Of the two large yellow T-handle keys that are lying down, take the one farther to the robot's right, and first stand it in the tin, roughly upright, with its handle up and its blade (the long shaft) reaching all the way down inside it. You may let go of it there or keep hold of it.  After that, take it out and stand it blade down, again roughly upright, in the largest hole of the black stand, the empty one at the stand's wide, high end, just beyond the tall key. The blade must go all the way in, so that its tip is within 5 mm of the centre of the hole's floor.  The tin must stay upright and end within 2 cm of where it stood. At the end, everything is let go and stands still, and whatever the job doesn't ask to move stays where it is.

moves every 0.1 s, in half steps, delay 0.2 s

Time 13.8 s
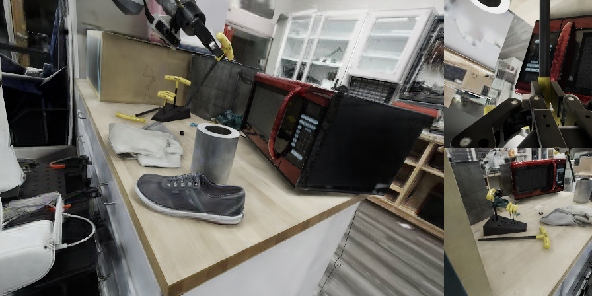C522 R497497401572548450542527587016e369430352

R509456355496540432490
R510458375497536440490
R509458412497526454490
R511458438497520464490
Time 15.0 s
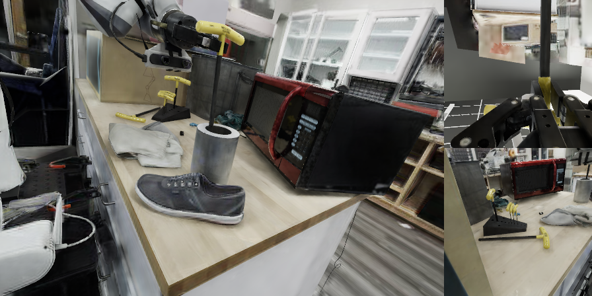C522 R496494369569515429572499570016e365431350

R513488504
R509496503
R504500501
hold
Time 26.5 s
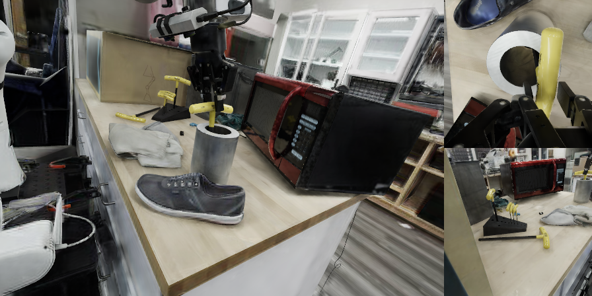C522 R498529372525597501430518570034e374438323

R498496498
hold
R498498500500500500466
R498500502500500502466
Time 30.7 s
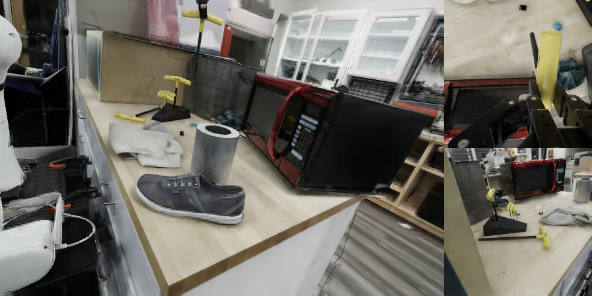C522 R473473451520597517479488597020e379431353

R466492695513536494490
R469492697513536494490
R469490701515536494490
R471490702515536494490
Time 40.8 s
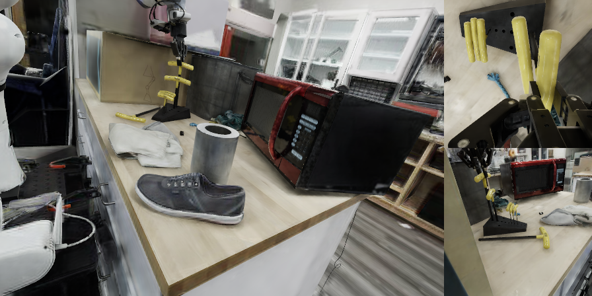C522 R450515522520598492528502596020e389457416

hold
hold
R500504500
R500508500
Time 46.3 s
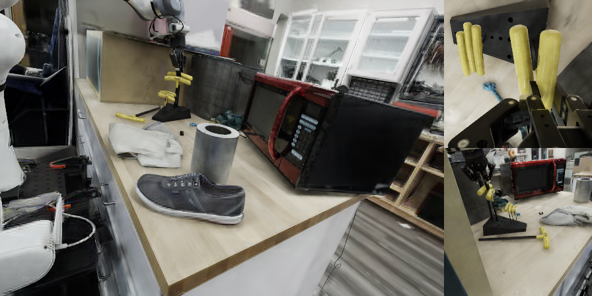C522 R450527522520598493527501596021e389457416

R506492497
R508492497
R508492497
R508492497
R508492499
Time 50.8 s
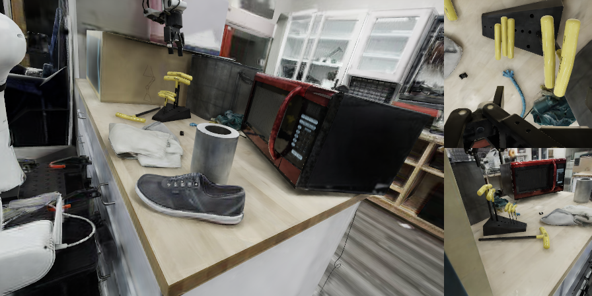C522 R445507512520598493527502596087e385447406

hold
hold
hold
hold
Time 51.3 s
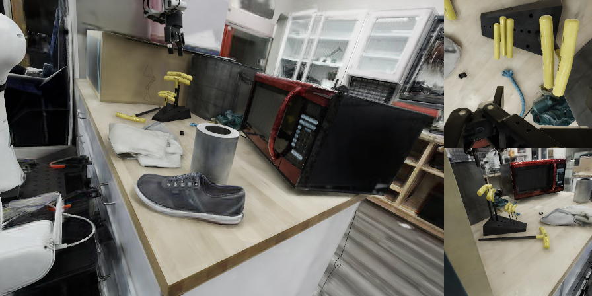C522 R445507512520598493527502596087e386447406

done
